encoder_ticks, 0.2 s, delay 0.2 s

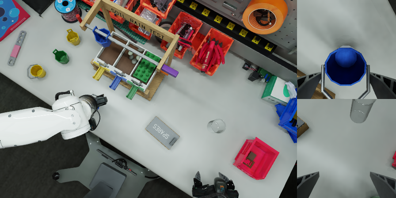R joints 71 -7 -69 -102 75 56 21, 468 -370 100, 48 18 -86, 43 -90 5, 73. L joints -35 -64 40 -90 -16 10 -69, 507 166 80, 23 22 -95, -72 70 -1, 62. Camera 488 -102 921, 16 8 -98, 47 -88 0
2858,1969,1259,884,2905,2684,2282,73,1650,1321,2509,1019,1861,2157,1259,62

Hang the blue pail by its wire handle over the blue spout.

2853,1862,1122,1204,2602,2361,2809,81,1587,1256,2571,805,2058,2319,1348,52
